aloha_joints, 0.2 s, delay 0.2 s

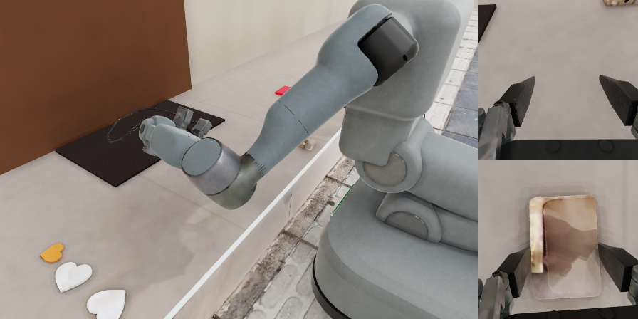R joints 15 21 -103 127 105 -1 48, 310 -244 17, 39 4 -92, 10 -99 0, 70. L joints 27 -45 19 -75 -24 2 65, 481 91 86, 3 -81 -58, -100 -3 0, 71. Camera -149 814 686, 49 -67 -56, -81 -59 0
[0.466, -0.780, 0.337, -1.311, -0.416, 0.039, 1.136, 0.70, 0.261, 0.372, -1.791, 2.216, 1.827, -0.011, 0.846, 0.69]

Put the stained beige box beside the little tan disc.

[0.466, -0.780, 0.337, -1.311, -0.416, 0.039, 1.136, 0.71, 0.280, 0.342, -1.789, 2.236, 1.832, -0.036, 0.846, 0.52]
